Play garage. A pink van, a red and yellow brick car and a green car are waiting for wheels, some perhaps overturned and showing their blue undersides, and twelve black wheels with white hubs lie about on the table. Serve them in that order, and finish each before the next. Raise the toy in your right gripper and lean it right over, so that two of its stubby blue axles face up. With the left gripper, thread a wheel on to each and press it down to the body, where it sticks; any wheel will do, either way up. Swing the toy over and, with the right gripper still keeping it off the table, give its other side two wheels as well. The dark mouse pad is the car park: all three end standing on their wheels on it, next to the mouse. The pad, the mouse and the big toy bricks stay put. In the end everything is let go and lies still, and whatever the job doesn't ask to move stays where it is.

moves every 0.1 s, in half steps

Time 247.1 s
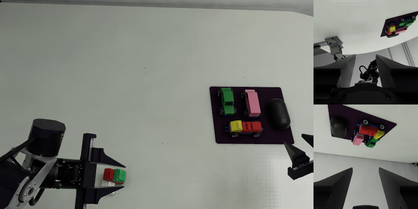C563 R587675313470556577407501463050 L480664287578562510507475597039

R496508496
R496508494
R498508494
R498510496
R496510496
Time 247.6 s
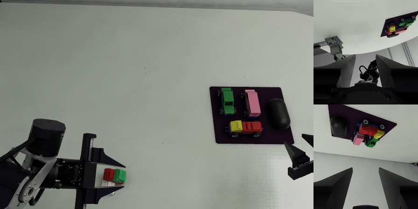C563 R587675313470555578407501463050 L480664287578562510507475597039

R496510496
R498510496
R498510496
R496508496
R496508496
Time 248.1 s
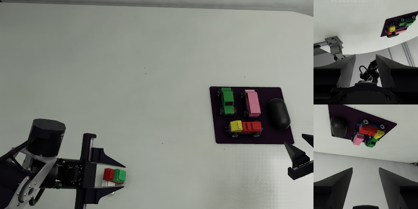C563 R587675313470555578407501463050 L480664287578562510507475597039

R498510494
R498510496
R496510496
R496510496
R498510494
R498510496
R496510496
R496510496
R498510496
done
